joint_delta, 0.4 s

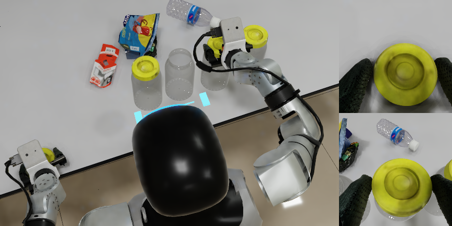R joints -35 -41 8 1 68 51 -31, 424 -212 153, 87 -2 -50, -2 -100 0, 69. L joints 6 57 -6 -10 -66 26 29, 308 290 11, 77 19 -60, 23 -97 0, 71. Camera -213 107 967, 50 -15 -85, -28 -96 0

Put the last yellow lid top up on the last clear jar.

R512507510501481479512493 L498509513479476520514486
